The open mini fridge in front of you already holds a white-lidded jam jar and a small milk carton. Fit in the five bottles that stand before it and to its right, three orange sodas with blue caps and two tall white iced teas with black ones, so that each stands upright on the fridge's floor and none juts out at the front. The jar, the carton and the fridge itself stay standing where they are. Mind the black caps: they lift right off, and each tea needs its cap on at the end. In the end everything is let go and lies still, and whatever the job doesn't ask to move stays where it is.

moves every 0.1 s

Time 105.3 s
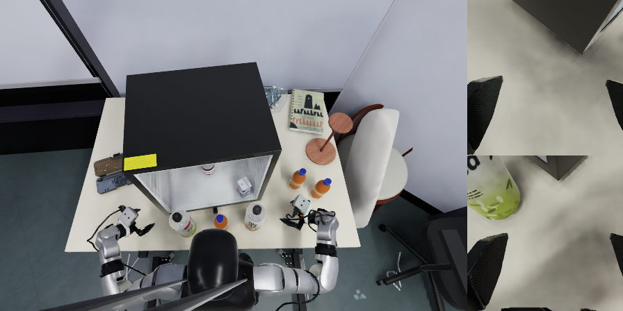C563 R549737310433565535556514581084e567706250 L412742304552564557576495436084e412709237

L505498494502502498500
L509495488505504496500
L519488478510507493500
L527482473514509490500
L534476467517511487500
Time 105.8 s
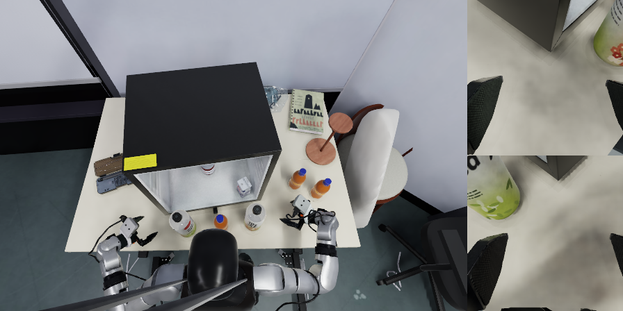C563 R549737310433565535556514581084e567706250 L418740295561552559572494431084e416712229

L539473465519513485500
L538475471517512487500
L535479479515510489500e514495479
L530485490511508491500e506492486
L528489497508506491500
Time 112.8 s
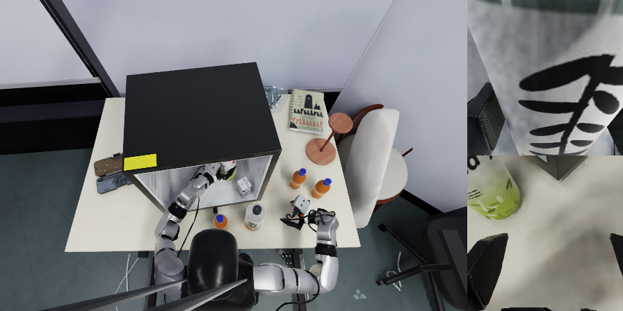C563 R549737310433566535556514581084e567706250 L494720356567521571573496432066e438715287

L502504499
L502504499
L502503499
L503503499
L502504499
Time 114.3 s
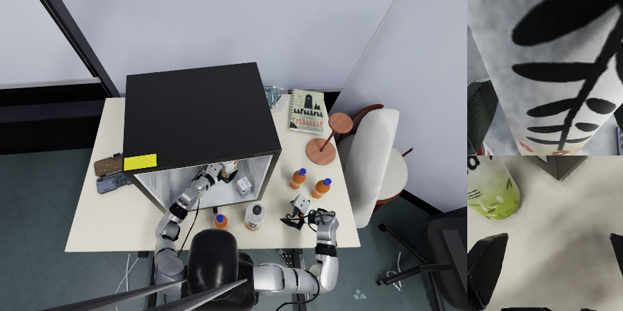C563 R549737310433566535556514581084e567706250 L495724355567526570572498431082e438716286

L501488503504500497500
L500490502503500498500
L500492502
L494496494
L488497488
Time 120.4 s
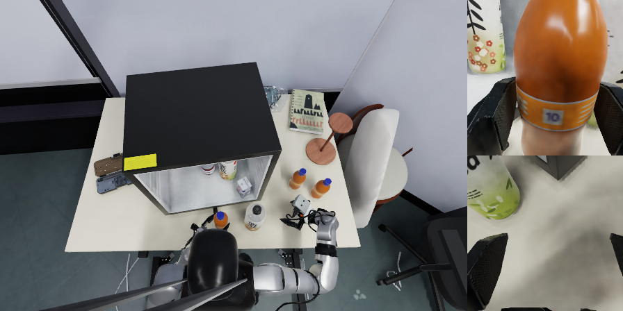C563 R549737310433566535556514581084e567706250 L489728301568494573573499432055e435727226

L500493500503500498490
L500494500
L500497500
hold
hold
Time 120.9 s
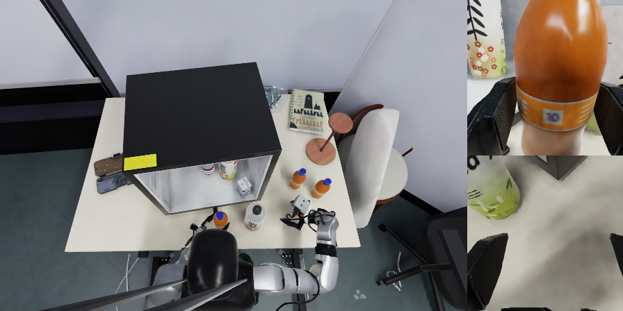C563 R549737310433566535556514581084e567706250 L489726301568492573573499432055e435727226

hold
hold
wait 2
L494496508499496501490
L488492515499493500490
L479486527499488500490
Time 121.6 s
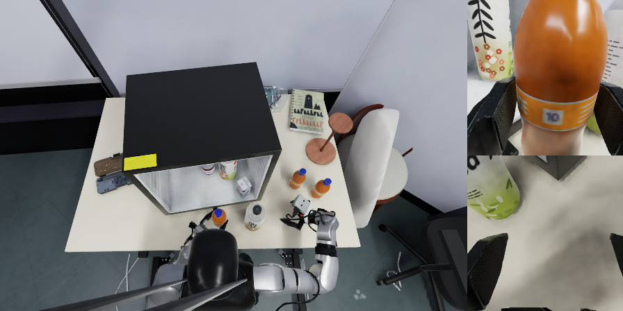C563 R549737310433566535556514581084e567706250 L487724304564492576577500436055e436728228

L473483533500484500490
L468485540500481501490
L466490542499480501490
L463495546498478501490
L461499549498476501490
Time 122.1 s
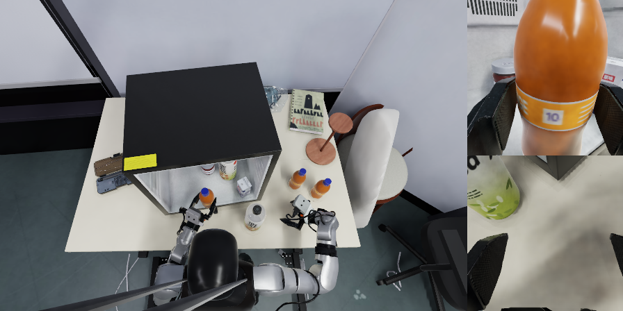C563 R549737310433566535556514581084e567706250 L473717323540490591592500460055e440734239

L459504552497475501490
L457505553497474501490
L457507552497474501490
L457508550498474502490
L461511542498477502490
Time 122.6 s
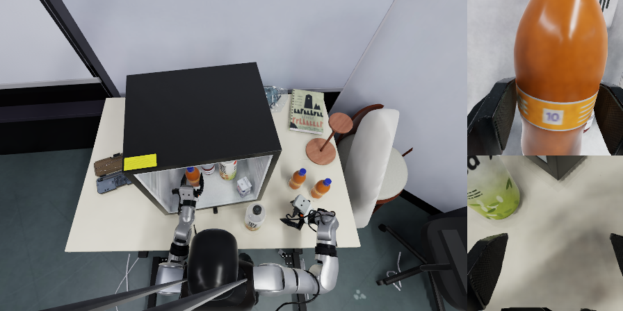C563 R549737310433566535556514581084e567706250 L457718345505492600600498495055e446736256

L466510535499480502490
L475511523500487502490
L483511515500492502490
L491510507501496502490
L497506504502498501490
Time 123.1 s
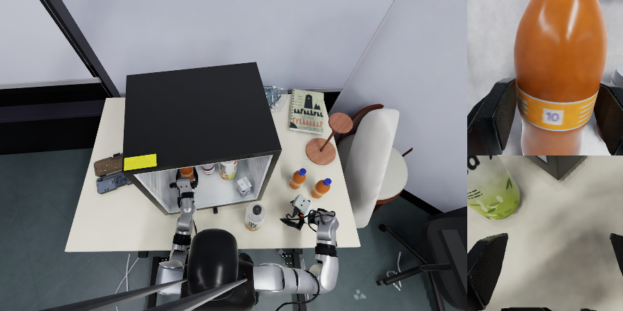C563 R549737310433566535556514581084e567706250 L449725353490495599599499510055e448735262

L499500502503499501490
hold
hold
hold
hold
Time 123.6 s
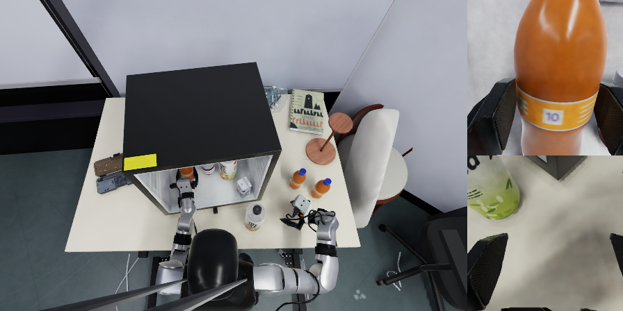C563 R549737310433566535556514581084e567706250 L449725353489492599599498511055e448735262

L500500501499500502517
L500500501499500501517
L500500501499500501514
hold
hold
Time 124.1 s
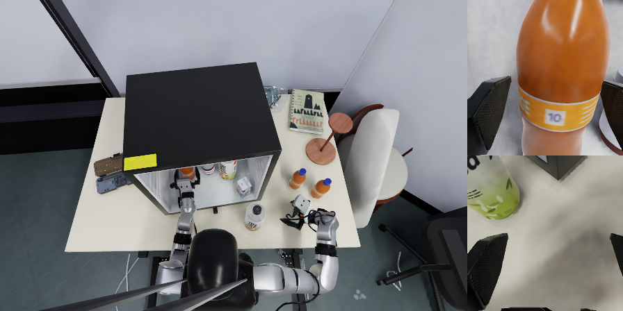C563 R549737310433566535556514581084e567706250 L449725353489493599599500511070e448735262

hold
hold
L501500490
L503500480
L504500467
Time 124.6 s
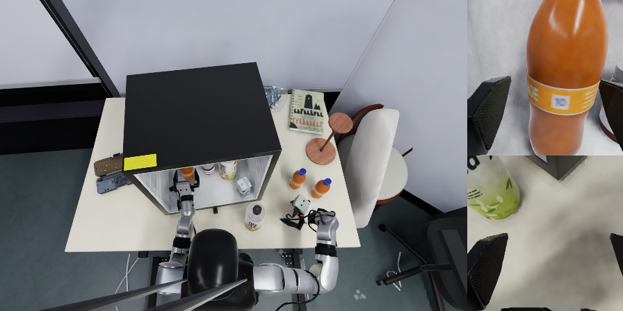C563 R549737310433566535556514581084e567706250 L449726349489493599599500512070e448735257

L507499461
L507497456502501501500
L507496454503502502500
L505496448504502502500
L503494444505501502500
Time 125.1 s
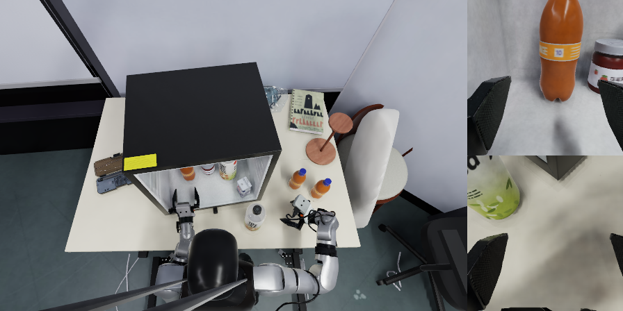C563 R549737310433566535556514581084e567706250 L450727327489493599599504511070e446734237

L500493443504500502500
L497492445504500501500
L489491447504499501500
L483491449503498500500
L482491459502497500500e500464465
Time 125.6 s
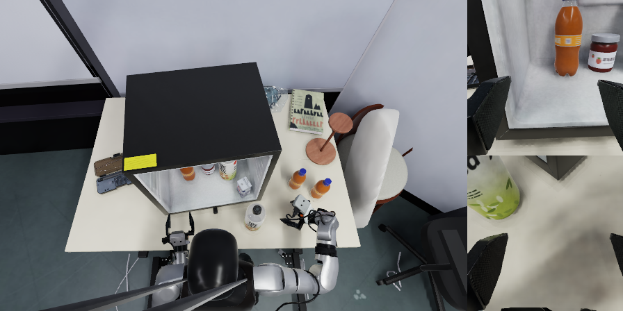C563 R549737310433566535556514581084e567706250 L447726305489490599599507511070e443722215

L481492468502497499500e501470475
L488495482
L494499491
L497504496
L497505497
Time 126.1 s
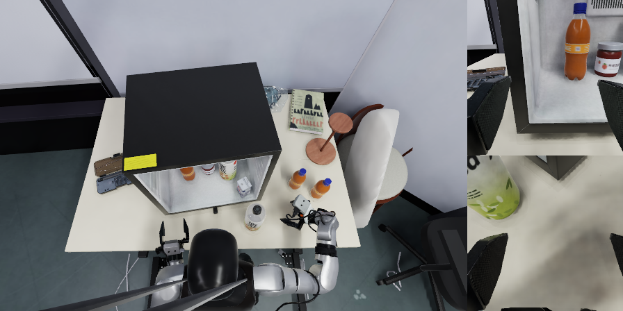C563 R549737310433566535556514581084e567706250 L443723298487486598599507514070e443715209

L497505497497499500500
L497505497497499500500
L498504497
L499503498
hold
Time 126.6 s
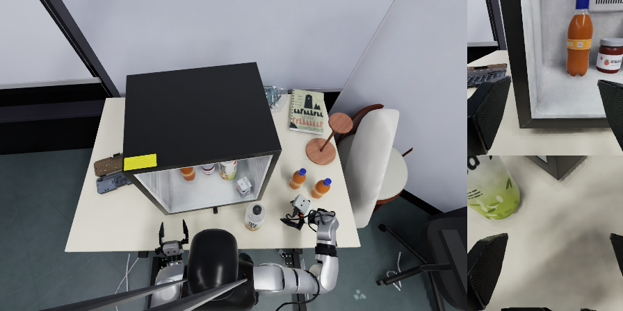C563 R549737310433566535556514581084e567706249 L442724297486488598599507515070e444714208

hold
hold
R496498494503498504500
R492496487506496507500
R484491477512493513500
R478484471518491518500
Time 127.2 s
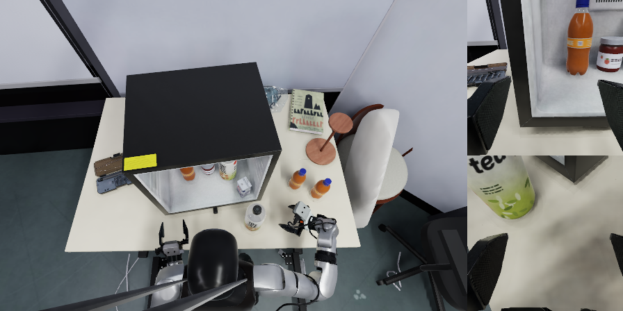C563 R546737304425556536552514585084e565709244 L442724297486489598599508515070e444714208

R474481472520491519500e491509468
R473480475520491518500e491505473
R473483484516493515500
R473488491513495513500
R482494495507497508500
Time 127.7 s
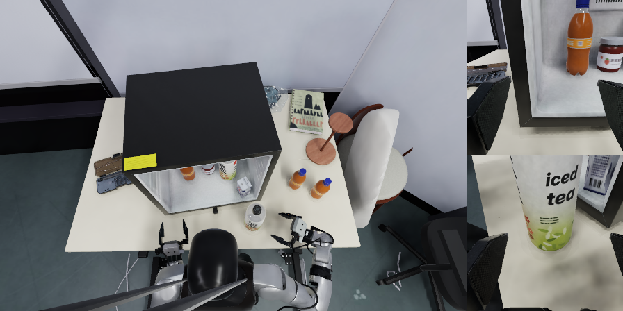C563 R537732296413530538541504591084e561713234 L442724297486489598599507515070e444714208

R491497497503498504500
R497499498e502496499
R497499498
R498499498
R498499499
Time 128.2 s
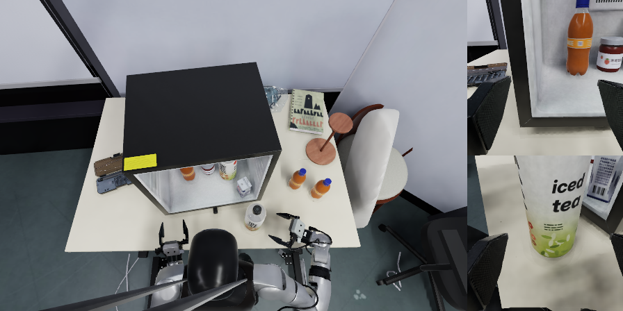C563 R535731295411527537539502592084e561713234 L442724297486489598599507515070e444714208

hold
hold
hold
hold
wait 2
R493500503501500502500
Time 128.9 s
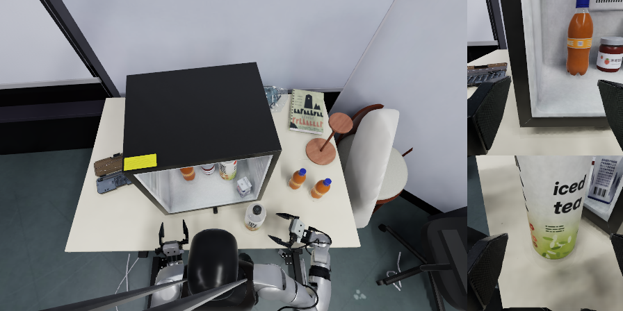C563 R534731295411526537539503592084e561713234 L442724297486489598599507515070e444714208

R487500506502500503500
R479500509503500503500
R474500511502500502500
R472502511
R472502510
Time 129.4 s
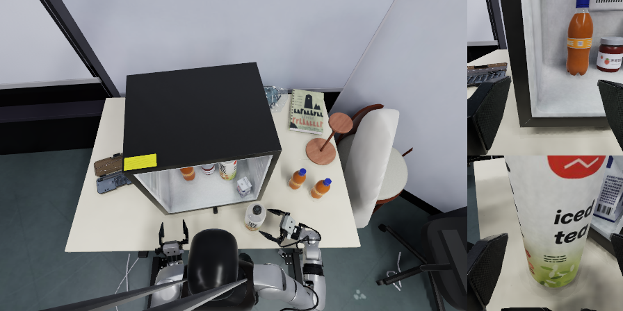C563 R525730299410521538540502592084e560716236 L442724297486489598599507515070e444714208

R472503510
R471503511
R476503509
R481503507e500502509
R489502504e501500505
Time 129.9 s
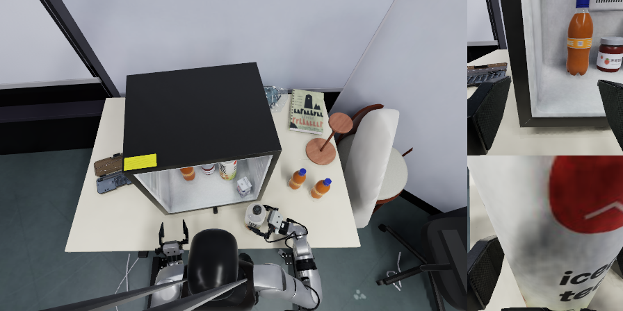C563 R515731303410521538540502592084e559718239 L442724297486489598599507515070e444714208

R494501502
R498500501500499499460
R499500501500499499460
R499500500501499500460
R499500500501500500460
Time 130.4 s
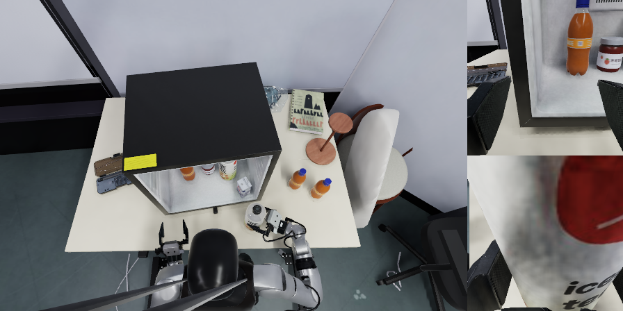C563 R514731304410522538539502592066e560717240 L442724297486489598599507515070e444714208

R499500501501500500460
R500500500500500499460
R500490500
R500480500
R500469500
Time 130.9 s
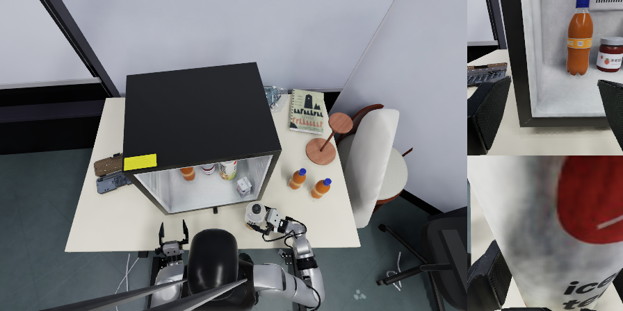C563 R514728304410523537539501592066e560716240 L442724297486489598599507515070e444714208

R500464500
R500475500
R501488500
R501497500
hold
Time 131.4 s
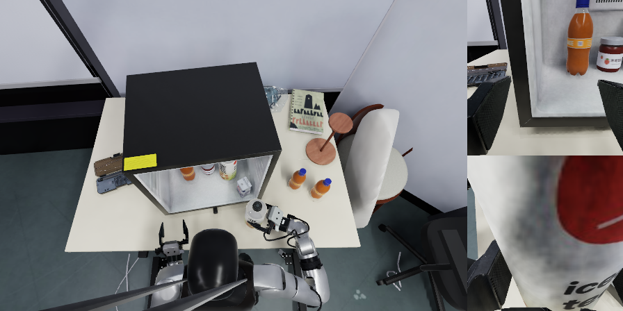C563 R514720304410523537539501592066e563712241 L442724297486489598599507515070e444714208

hold
hold
hold
hold
hold
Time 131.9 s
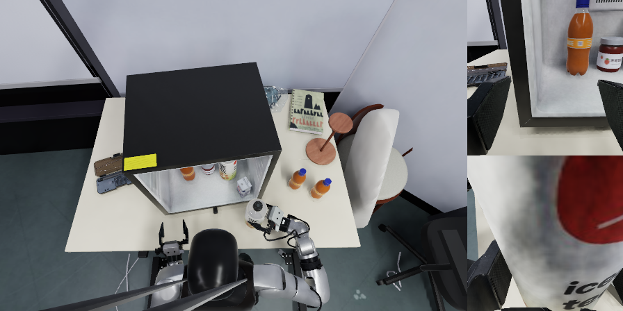C563 R514719304410522538539502592066e563712241 L442724297486489598599507515070e444714208

hold
R490497504500499500490
R479493508500498500490
R461490511500495500490
R451490513498494500490
R444492515497494500490
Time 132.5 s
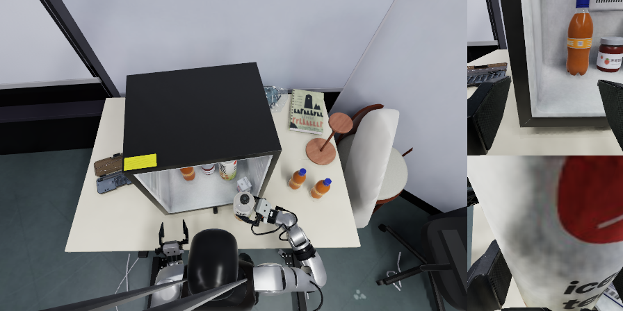C563 R503714309409521535536499593066e563714252 L442724297486489598599507515070e444714208

R442497515496495500490
R439502516496496499490
R438505517496497498490
R438508519497498497490
R439509520498499496490
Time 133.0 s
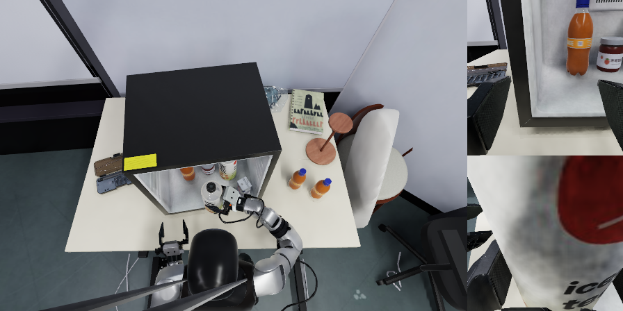C563 R472711317406519527528503596066e546718278 L442724297486489598599507515070e444714208

R439509521499501496490
R439508521500501496490
R445510519501502496490
R451511517502502497490
R466513512503502498490
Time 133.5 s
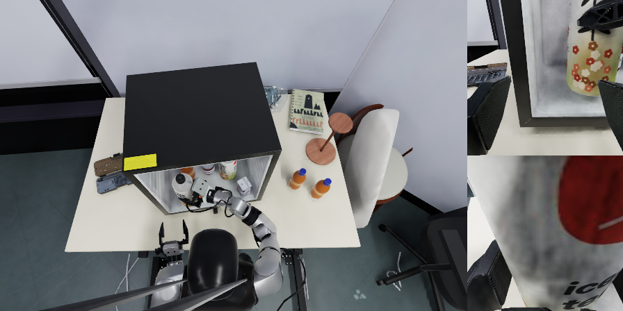C563 R449714324406523527529505596066e527717288 L442724297486489598599507515070e444714208

R476513508504501498490
R488511504504500499490
R493508501504499499490
R496502499504499500490
R496502498503499499490
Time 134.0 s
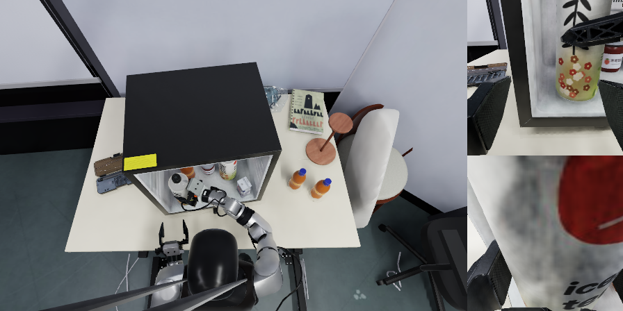C563 R444719327407522530531504595066e522718288 L442724297486489598599507515070e444714208

R497502498503499498490
R497502498502499498490
R497502498502499498490
R497502498502499498490
R497502499
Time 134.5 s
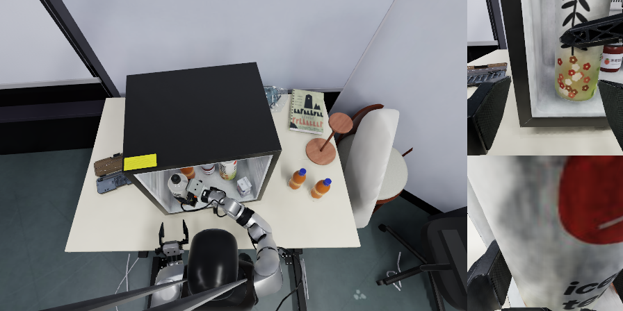C563 R444719326407521530531502595066e522718287 L442724297486489598599507515070e444714208

R498501499
hold
hold
hold
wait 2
R500501500500500499519
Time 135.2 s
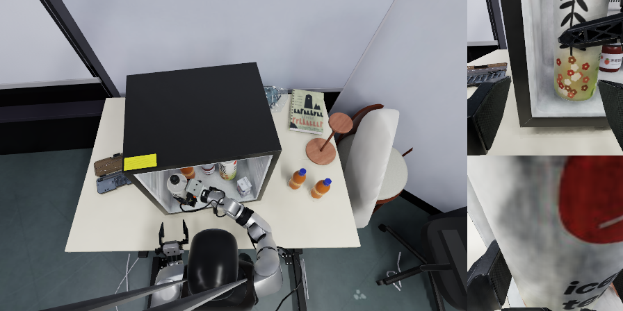C563 R443719326407522530531501595068e522718288 L442724297486489598599507515070e444714208

R500500500500500500519
R500500500500500500515
R499491501501500503500
R500493501
R500494501
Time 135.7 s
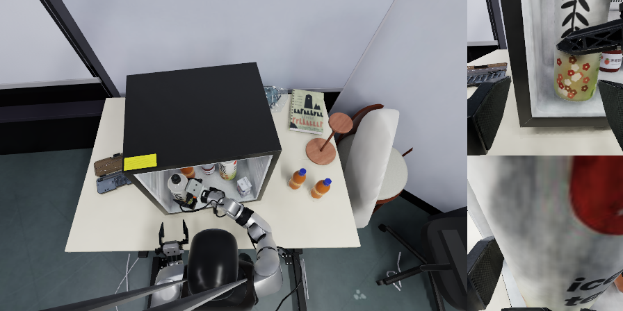C563 R443721326408525530531501595083e522718288 L442724297486489598599507515070e444714208

R499495500
R508497498
R517498495
R525499490
R527501488
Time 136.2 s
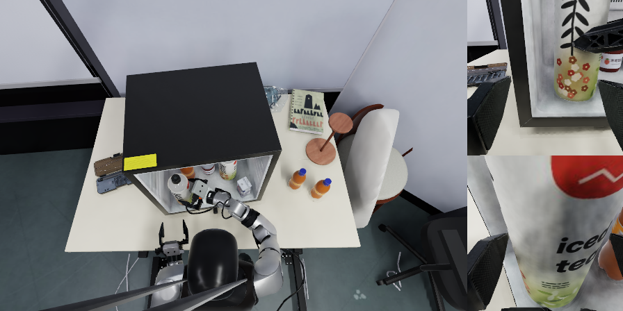C563 R449720325408523530531500595083e527719286 L442724297486489598599507515070e444714208

R528501488500501502500
R528501489500502503500
R535504488500505504500
R541504487501508504500
R550506483502513506500
